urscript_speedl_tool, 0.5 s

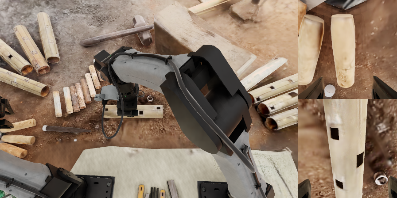R -76 555 246, 1 100 -1, 2 1 100, 84. L -524 562 191, 1 100 -1, -30 1 95, 52. Camera 646, -1 90 44, 100 2 0

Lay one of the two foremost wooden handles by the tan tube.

speedl(in_tool([-0.015, -0.011, 0.068, 0.01, 0.00, 0.00]), a=5) # right
rq_move(38) # right
speedl(in_tool([-0.020, -0.015, 0.061, -0.01, -0.01, 0.00]), a=5) # left
rq_move(121) # left
